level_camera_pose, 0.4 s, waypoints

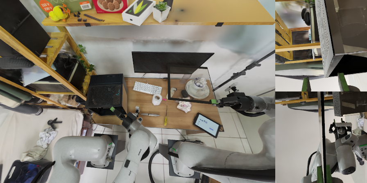R 397 539 185, -100 0 8, 0 100 0, 5. L -193 669 182, -78 5 62, 6 100 -1, 44. Camera 971, -3 90 43, 100 4 0
R599635296400500508500600500005 L452667295422505562506600499044

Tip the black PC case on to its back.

R599634296400500508500600500000 L452670296422500563500600501043
